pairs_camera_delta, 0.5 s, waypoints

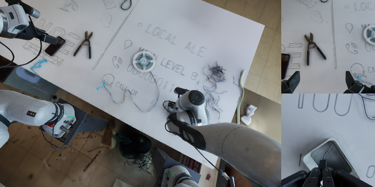R 231 103 895, 0 24 97, 96 27 -7, 3. L -423 -272 642, 22 -18 96, 87 49 -11, 89. Camera 943, 0 -23 -97

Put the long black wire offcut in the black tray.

R: position x=-1 y=+4 z=+24 rotation rx=+0.2 ry=-0.1 rz=+0.1 grip=-2 | L: position x=-51 y=-7 z=+59 rotation rx=-2.6 ry=-0.6 rz=+3.8 grip=-7
